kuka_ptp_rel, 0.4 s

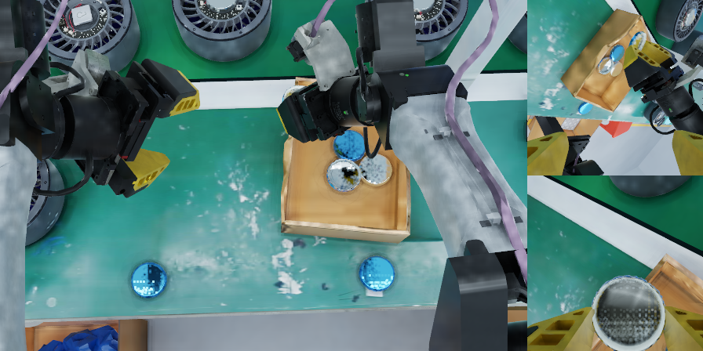R joints 5 95 63 -33 -26 -19, 367 -63 107, 34 47 -81, 55 -80 -23, 45. L joints 6 81 79 -75 42 -42, 281 86 244, 23 -64 -73, 59 -50 63, 69. Camera 52 0 816, 30 -1 -96, -3 -100 0

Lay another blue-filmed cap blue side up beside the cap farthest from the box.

R: PTP_REL {A1 0.60, A2 -6.59, A3 -11.96, A4 20.52, A5 -5.51, A6 26.43}
R: GRIP(32.0)
L: PTP_REL {A1 0.19, A2 1.15, A3 -1.72, A4 0.89, A5 6.68, A6 -7.85}
L: GRIP(70.4)
